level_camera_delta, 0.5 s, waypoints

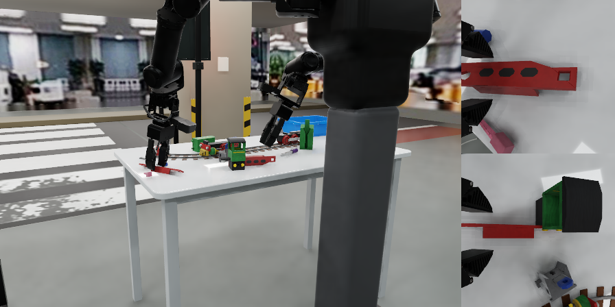R 130 258 1268, -45 89 -12, -24 1 97, 46. L -260 324 1173, -17 98 13, -47 3 -88, 49. Camera 344, 0 23 97, 100 0 0

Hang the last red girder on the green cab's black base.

R500500500500500500501 L499506501500500500499
